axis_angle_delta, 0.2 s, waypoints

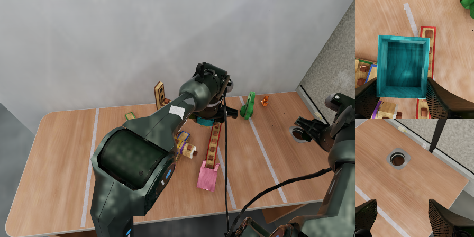R 195 -367 198, 35 -40 -85, -74 -67 0, 61. L 340 -93 139, 21 -9 -97, -30 -95 2, 52. Camera -31 33 657, 59 -6 -80, -10 -100 0

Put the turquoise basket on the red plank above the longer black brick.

right position: 0.0 0.0 0.0; gripper: 6.0
left position: 1.6 -2.7 -2.1; rotation: 0.42 -0.91 0.01 2.2; gripper: 1.1
